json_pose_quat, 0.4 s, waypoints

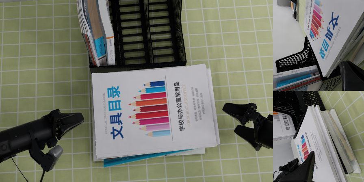R 227 -236 96, 53 66 -53, -33 -41 -85, 100. L 252 139 114, 35 -84 -43, -22 37 -90, 0. Camera 16 18 1071, 29 -2 -96, -8 -100 0
{"right": {"position": [0.227, -0.236, 0.096], "rotation": [0.459, -0.824, 0.289, -0.162], "gripper": 0.100}, "left": {"position": [0.252, 0.139, 0.114], "rotation": [0.089, -0.189, 0.823, -0.528], "gripper": 0.000}}

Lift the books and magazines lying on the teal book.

{"right": {"position": [0.225, -0.232, 0.098], "rotation": [0.468, -0.820, 0.288, -0.160]}, "left": {"position": [0.252, 0.139, 0.107], "rotation": [0.080, -0.139, 0.835, -0.526]}}
